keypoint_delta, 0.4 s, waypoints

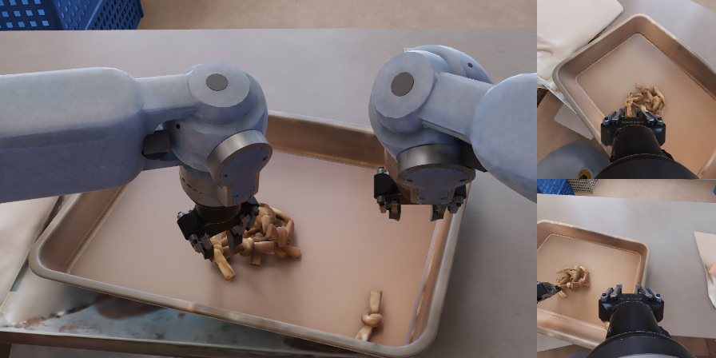R 107 608 560, 5 90 44, 99 0 -11, 36. L -132 664 574, -14 95 28, 89 0 46, 27. Camera 705, -7 69 72, 99 11 0

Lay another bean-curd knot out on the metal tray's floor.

R500500500496500501505500500 L499516502496500497504500502
